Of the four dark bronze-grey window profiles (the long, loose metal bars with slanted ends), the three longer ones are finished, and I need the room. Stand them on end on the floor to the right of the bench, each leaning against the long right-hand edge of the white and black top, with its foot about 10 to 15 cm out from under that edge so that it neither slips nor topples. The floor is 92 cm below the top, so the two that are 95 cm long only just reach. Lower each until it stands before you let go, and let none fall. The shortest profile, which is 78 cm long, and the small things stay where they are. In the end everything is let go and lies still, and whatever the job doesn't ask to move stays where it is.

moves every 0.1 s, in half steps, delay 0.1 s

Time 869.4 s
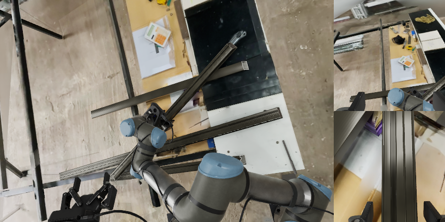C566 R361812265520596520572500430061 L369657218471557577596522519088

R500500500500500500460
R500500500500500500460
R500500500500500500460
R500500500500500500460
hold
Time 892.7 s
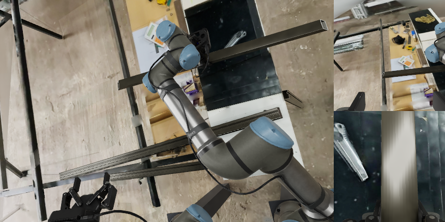C566 R428787328526595484521478405044 L369657218471557577596522519088

R701558523478504513490
R706556504479506516490
R739566486478508524490
R715556486481508521490
R701554467485506522490
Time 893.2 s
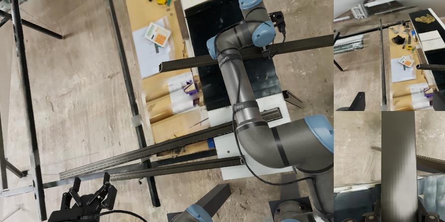C566 R486802332510593464520463409044 L369657218471557577596522519088

R723560442487508529490
R700552448488508525490
R677546435492510527490
R687550415495510530490
R745566373495516541490
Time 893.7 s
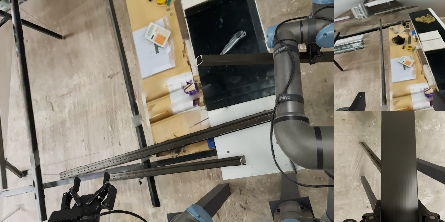C566 R529813320489589456523459412044 L369657218471557577596522519088

R706558369500514539490
R673548373504514534490
R639540382506512528490
R606530401506512524490
R574522423506508517490
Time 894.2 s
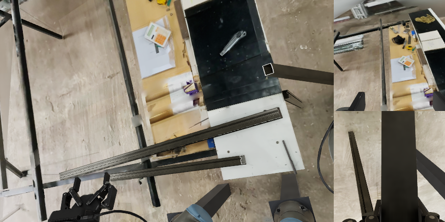C566 R575825290459582461523468408044 L369657218471557577596522519088

R541514454505506510490
R517508479
R503498497
hold
hold
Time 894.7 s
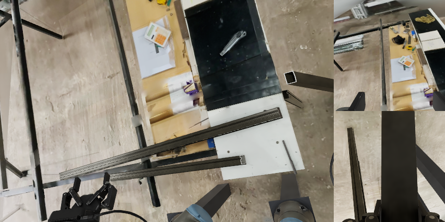C566 R580827284454581464522471407044 L369657218471557577596522519088

hold
R493512502500500504490
R477556504499498513490
R453620506501496526490
R428678504501496537490
R404718493503498544490
R387744476505502549490
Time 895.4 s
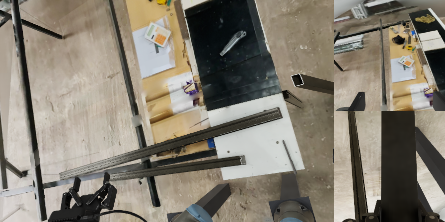C566 R571850285442572463528476407044 L369657218471557577596522519088

R373756456506504552490
R366752436506508552490
R366734419507510548490
R375706407508514541490
R391670409507512533490
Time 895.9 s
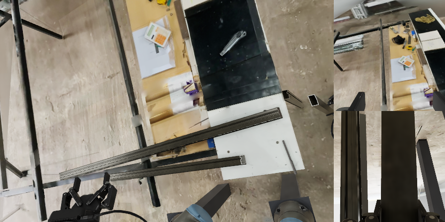C566 R539911270414543472529495404044 L369657218471557577596522519088

R414626422506512524490
R445578449503508514490
R475534476502504507490
R492510493
hold
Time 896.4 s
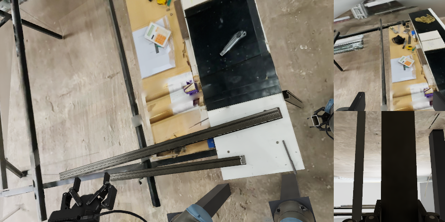C566 R527928259409534478524500403044 L369657218471557577596522519088

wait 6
R501502498
R500504500
hold
R500504500
R501504498
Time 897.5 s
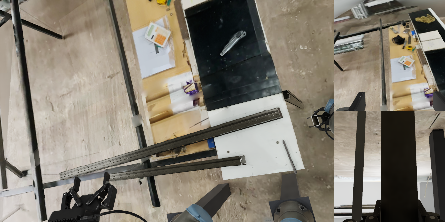C566 R527928259408534478524500403044 L369657218471557577596522519088

hold
R502502501
R502504501
hold
R501504498
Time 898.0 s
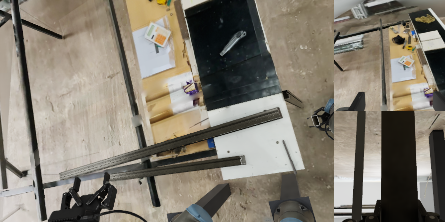C566 R527929259408534478524500403044 L369657218471557577596522519088

R500504500
hold
R500504500
R501504498
hold
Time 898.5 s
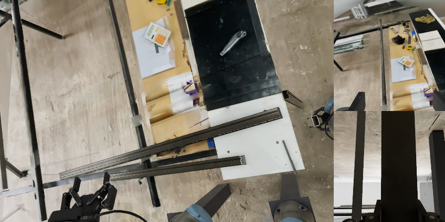C566 R527930259408534478524500403044 L369657218471557577596522519088

R500504500
R500504500
hold
R500504500
R500504500
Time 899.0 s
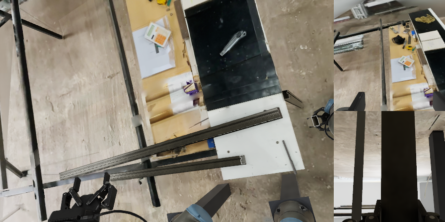C566 R527931259408534478524500403044 L369657218471557577596522519088

hold
R500504500
R500504500
hold
R500502500
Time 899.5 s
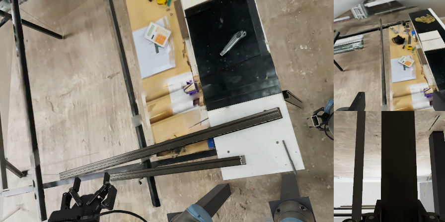C566 R527932259408534478524500403044 L369657218471557577596522519088

R500504500
R500504500
R500500500
hold
R500498500
R500496500
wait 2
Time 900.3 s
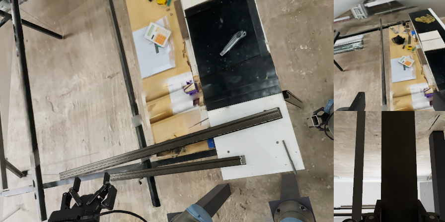C566 R527932259408533478524500403044 L369657218471557577596522519088

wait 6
R496500500
R490500498501500498490
R478502496501500496490
R472502494501500492490
R478500496
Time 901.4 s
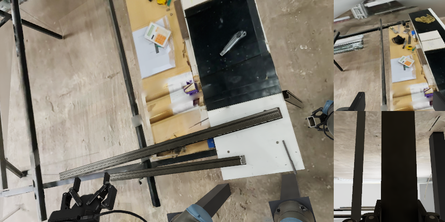C566 R524932259409536478524500403044 L369657218471557577596522519088

R478500496500500494490
R476502495502500494490
R477502493
R486500497
R488502498501500498490
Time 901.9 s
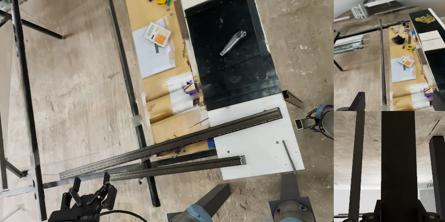C566 R520932257411540478524500403044 L369657218471557577596522519088

R490500498501500498525
R496500500501500498525
R499500502500502500525
R500500500500500500518
R501500498500500500505
